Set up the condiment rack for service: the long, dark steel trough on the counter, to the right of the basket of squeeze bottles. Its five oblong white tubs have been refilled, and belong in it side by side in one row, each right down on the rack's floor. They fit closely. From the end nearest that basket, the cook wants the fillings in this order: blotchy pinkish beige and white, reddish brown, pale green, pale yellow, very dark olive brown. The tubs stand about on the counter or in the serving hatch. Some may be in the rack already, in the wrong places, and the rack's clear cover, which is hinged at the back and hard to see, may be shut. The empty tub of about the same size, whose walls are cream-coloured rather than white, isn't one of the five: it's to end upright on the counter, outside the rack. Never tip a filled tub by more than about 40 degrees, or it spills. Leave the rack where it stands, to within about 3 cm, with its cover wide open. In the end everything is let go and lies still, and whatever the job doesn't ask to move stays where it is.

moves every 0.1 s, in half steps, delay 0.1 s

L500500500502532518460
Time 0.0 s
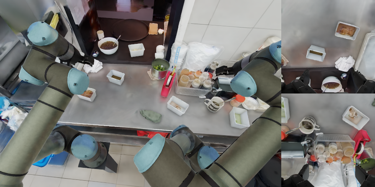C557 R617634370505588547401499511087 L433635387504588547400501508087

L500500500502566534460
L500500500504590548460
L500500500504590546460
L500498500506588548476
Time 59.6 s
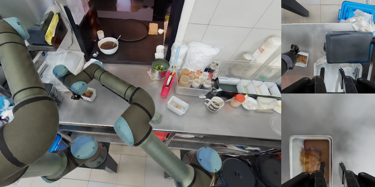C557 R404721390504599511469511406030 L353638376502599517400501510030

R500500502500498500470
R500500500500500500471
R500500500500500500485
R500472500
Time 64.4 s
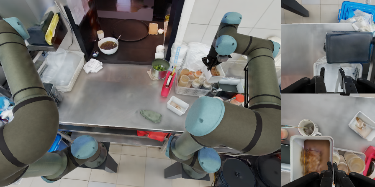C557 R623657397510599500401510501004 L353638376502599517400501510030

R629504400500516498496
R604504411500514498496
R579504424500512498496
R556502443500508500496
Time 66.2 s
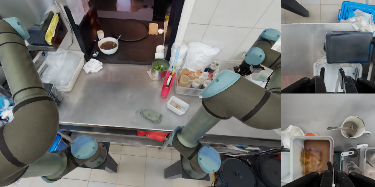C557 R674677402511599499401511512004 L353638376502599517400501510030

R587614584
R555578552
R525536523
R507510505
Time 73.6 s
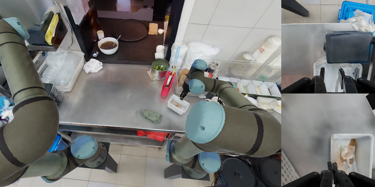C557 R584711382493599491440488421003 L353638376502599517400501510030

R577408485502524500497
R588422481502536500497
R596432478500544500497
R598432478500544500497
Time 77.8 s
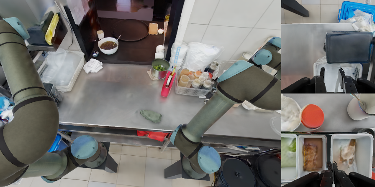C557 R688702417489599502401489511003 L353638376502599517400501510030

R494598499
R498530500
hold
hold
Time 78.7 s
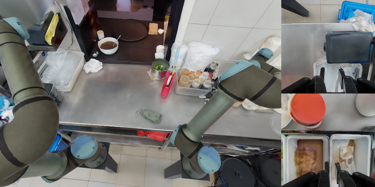C557 R687714417489599501401489512019 L353638376502599517400501510030

R500474500
R500448500
R500452500
R500476500
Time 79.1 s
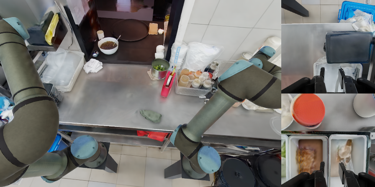C557 R687708417489599500401489512030 L353638376502599517400501510030

R500496500
R500496500
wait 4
R557418487509500493500
R649264446524500479500
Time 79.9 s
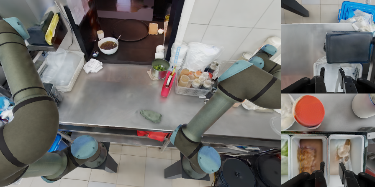C557 R688707416489599501401489511030 L353638376502599517400501510030

R637286447522500481500
R607308439516500482500
R539424471505500493500
R532442478505500493500
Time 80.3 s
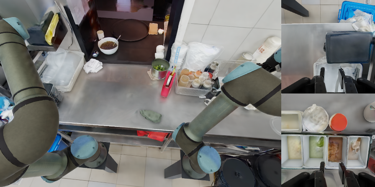C557 R711667406501599514401500511030 L353638376502599517400501510030

hold
hold
hold
hold
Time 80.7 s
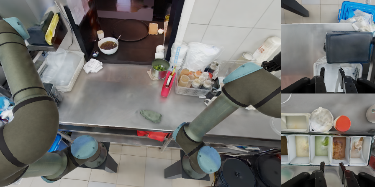C557 R711668406501599514401500510030 L353638376502599517400501510030

hold
hold
hold
hold
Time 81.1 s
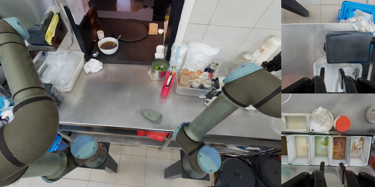C557 R711668406501599514401500510030 L353638376502599517400501510030

hold
hold
hold
hold
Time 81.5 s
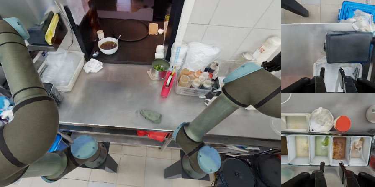C557 R711668406501599514401500510030 L353638376502599517400501510030

hold
hold
hold
hold
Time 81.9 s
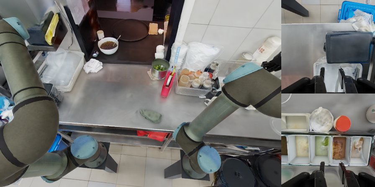C557 R711668406501599514401500510030 L353638376502599517400501510030

done
